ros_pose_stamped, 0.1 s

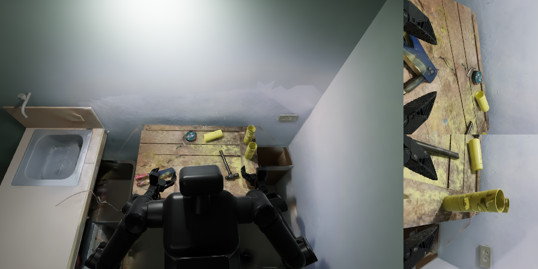R 355 -336 56, 88 0 -47, 0 -100 0, 93. L 344 185 71, 83 -30 -47, -34 -94 0, 94. Camera -161 2 1396, 48 -2 -87, -5 -100 0
right_pose: {position: {x: 0.3549, y: -0.3361, z: 0.0557}, orientation: {x: 0.858, y: -0.001, z: 0.514, w: 0.001}}
right_gripper: {position: 0.0931}
left_pose: {position: {x: 0.3437, y: 0.1852, z: 0.0706}, orientation: {x: 0.844, y: -0.148, z: 0.508, w: 0.090}}
left_gripper: {position: 0.0943}

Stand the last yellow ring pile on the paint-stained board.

right_pose: {position: {x: 0.3501, y: -0.3376, z: 0.0566}, orientation: {x: 0.858, y: 0.000, z: 0.514, w: 0.001}}
right_gripper: {position: 0.0946}
left_pose: {position: {x: 0.3437, y: 0.1851, z: 0.0703}, orientation: {x: 0.844, y: -0.148, z: 0.508, w: 0.091}}
